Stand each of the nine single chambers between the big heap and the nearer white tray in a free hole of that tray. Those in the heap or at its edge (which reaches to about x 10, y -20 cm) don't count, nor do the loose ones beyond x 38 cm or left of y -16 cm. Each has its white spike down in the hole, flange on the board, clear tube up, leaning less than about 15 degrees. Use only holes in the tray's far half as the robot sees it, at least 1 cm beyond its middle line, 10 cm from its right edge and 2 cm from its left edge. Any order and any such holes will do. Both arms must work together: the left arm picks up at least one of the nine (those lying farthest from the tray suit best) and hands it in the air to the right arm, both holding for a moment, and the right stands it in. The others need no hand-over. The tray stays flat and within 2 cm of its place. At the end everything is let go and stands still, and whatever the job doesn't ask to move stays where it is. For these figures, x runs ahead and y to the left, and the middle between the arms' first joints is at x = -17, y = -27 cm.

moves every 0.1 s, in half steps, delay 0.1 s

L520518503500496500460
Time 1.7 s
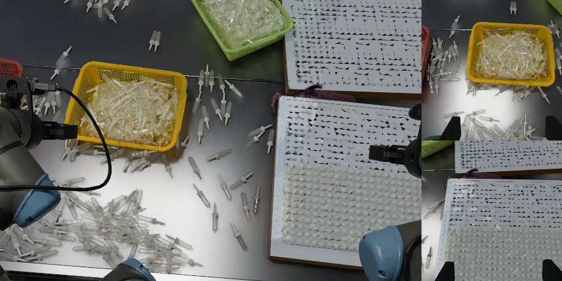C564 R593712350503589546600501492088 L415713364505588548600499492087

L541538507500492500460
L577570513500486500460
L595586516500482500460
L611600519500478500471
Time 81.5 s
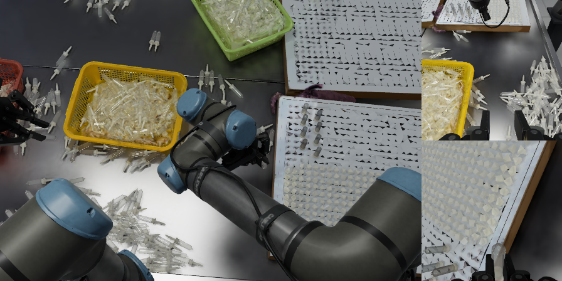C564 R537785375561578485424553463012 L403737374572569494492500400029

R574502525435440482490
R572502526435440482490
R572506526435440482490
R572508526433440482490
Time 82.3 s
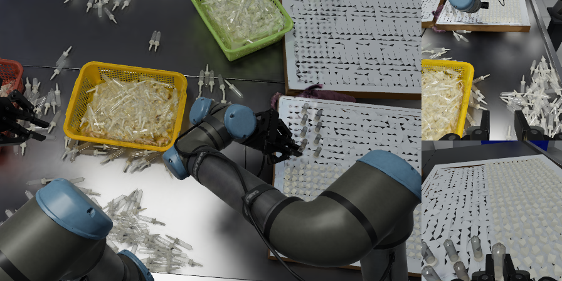C564 R561787383586549489485504401012 L403737374572569494492500400029

R522512507
R510506503
hold
hold
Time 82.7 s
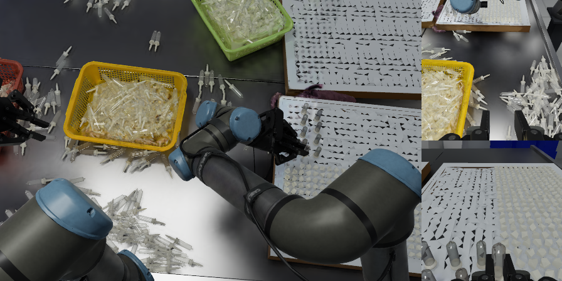C564 R565789385587547490489499401012 L403737374572569494492500400029

hold
R500508502
R500514502
R502516500
R502514500
R502516500
R500518500
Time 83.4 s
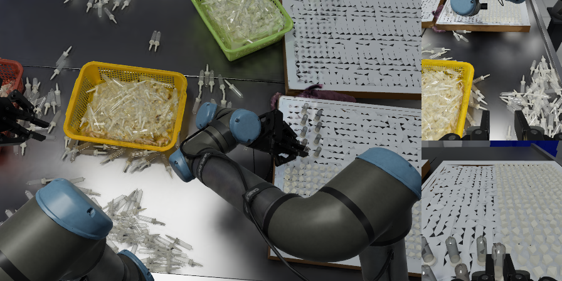C564 R565792385587548490489499401012 L403737374572569494492500400029

R500520500
R500522500
R500522500
R502522498
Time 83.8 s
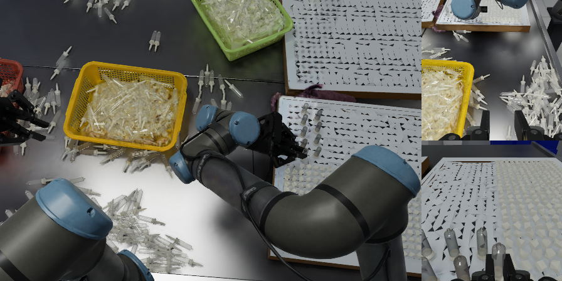C564 R565795385587548490489499401012 L403737374572569494492500400029

R500520498
R500520498
R500514500500500500515
R500508500500500500515
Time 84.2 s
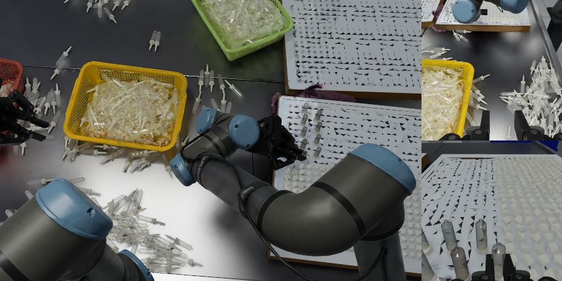C564 R565799385587548490489499401012 L403737374572569494492500400029

R500504500500500500515
R500502500500500500506
hold
hold
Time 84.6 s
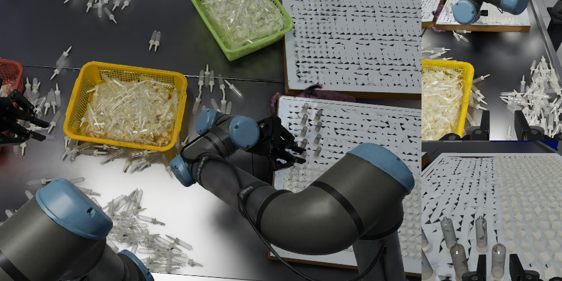C564 R565800385587548490489499401027 L403737374572569494492500400029

hold
R486482501
R474464502
R446432505
R432414508
R428408509502500500540
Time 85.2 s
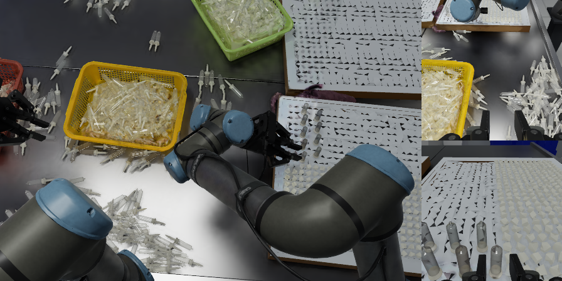C564 R559792385588547490489499401027 L403737374572569494492500400029

R436418506502500500540
R454440505500500500540
R466456504500500500540
R484478501500500500534
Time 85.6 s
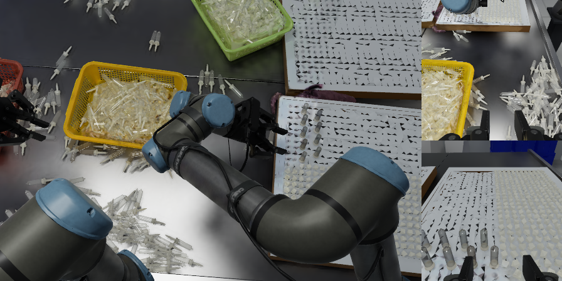C564 R549779387588547490489500401060 L403737374572569494492500400029

R490492501500500500521
R498500500500500502508
hold
hold
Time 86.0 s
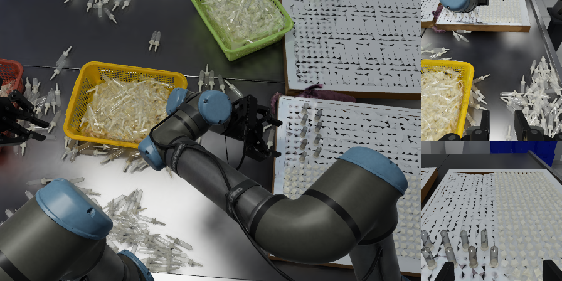C564 R548777387588547490489500401088 L403737374572569494492500400029

hold
hold
hold
hold
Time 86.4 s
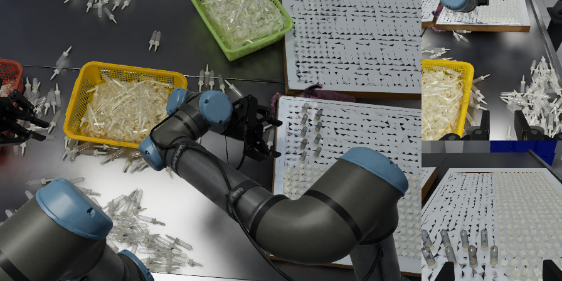C564 R548777387587547490489500401088 L403737374572569494492500400029

hold
hold
hold
hold
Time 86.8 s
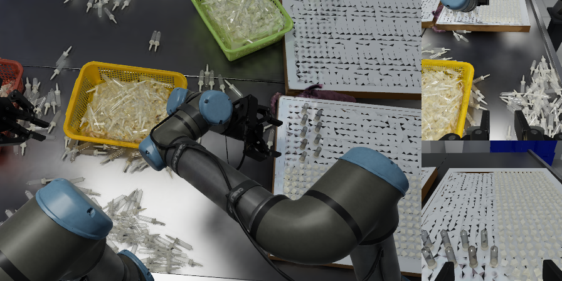C564 R548777387587548490489500401088 L403737374572569494492500400029

hold
hold
hold
hold
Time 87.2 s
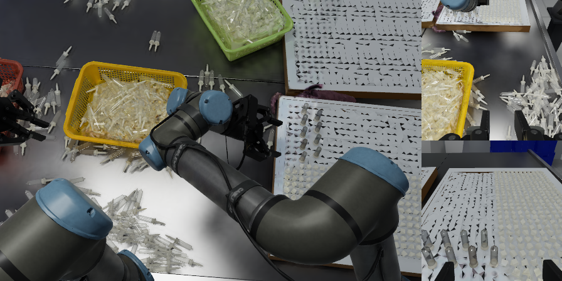C564 R548777387587548490489500401088 L403737374572569494492500400029

done
